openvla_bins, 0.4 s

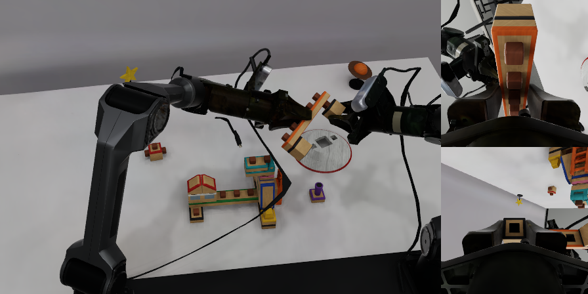R 252 -71 1187, -72 -12 69, -56 68 -46, 31. L 169 -62 1160, 96 20 22, -28 37 89, 31. Camera 1047, 0 -68 -73

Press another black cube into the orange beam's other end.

124 126 127 129 127 128 0 129 130 128 127 129 129 0
